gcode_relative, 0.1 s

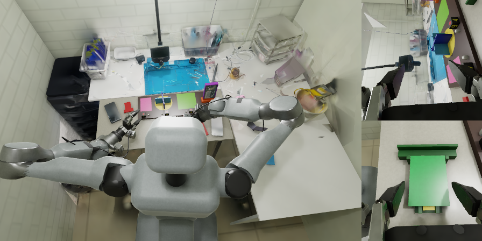R 398 2 22, -4 64 -77, 100 7 0, 77. L 421 234 133, 84 -53 -11, -14 -2 -99, 69. Camera -187 -14 1140, 50 1 -87, 4 -100 1

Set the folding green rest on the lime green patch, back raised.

T1 G91 G1 X-0.1 Y0.9 Z-1.1 A0.0 B0.0 C0.0 S77.6
T2 G91 G1 X0.0 Y0.0 Z0.0 A0.0 B0.0 C0.0 S69.4
